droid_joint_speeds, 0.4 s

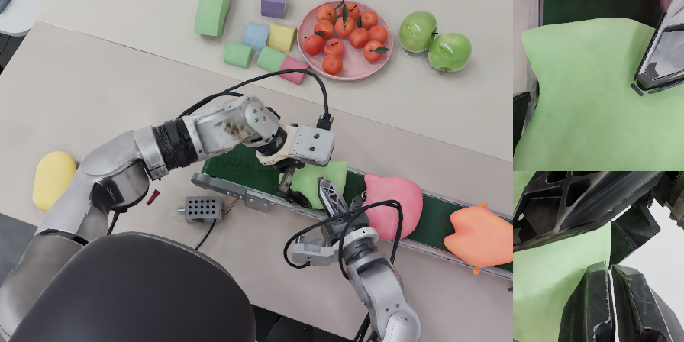R joints -6 -20 -5 -9 -66 -43 17, 305 -81 124, 74 63 -21, 17 13 98, 1. L joints -71 26 -58 27 -30 29 -53, 316 -66 101, -3 -71 -71, -100 2 2, 85. Camera 73 -52 733, 33 12 -94, 34 -94 0

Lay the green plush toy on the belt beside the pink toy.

[0.02, 0.03, -0.01, -0.01, -0.03, 0.03, -0.04, 0.98, 0.00, 0.02, 0.00, -0.03, 0.00, 0.04, 0.02, 0.00]
